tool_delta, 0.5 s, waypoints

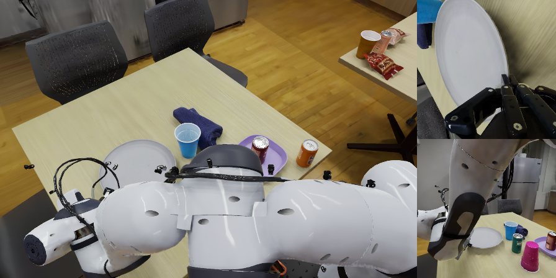R -284 858 461, 24 68 70, -22 74 -64, 6. Camera 907, 0 77 64, 100 0 0

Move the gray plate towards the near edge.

R517501483499503500494
